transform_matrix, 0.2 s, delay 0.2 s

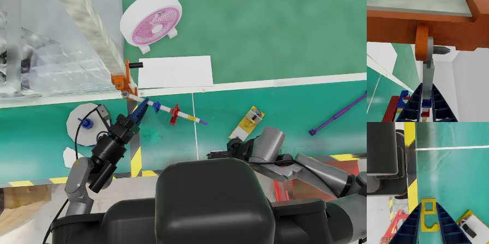R 174 -162 25, -1 26 -97, 100 -1 -1, 25. L 365 102 182, 77 -63 -1, 6 6 100, 14. Camera 129 3 1147, 17 -1 -99, -8 -100 0
right matrix: 0.008 1.000 -0.009 0.174 0.965 -0.005 0.261 -0.162 0.261 -0.011 -0.965 0.025; gripper: 0.025
left matrix: 0.631 0.063 0.773 0.365 0.771 0.061 -0.634 0.102 -0.088 0.996 -0.010 0.182; gripper: 0.014

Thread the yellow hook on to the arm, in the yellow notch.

right matrix: -0.001 1.000 0.002 0.178 0.966 0.000 0.260 -0.164 0.260 0.002 -0.966 0.087; gripper: 0.000
left matrix: 0.630 0.063 0.774 0.365 0.771 0.062 -0.633 0.102 -0.088 0.996 -0.010 0.182; gripper: 0.000
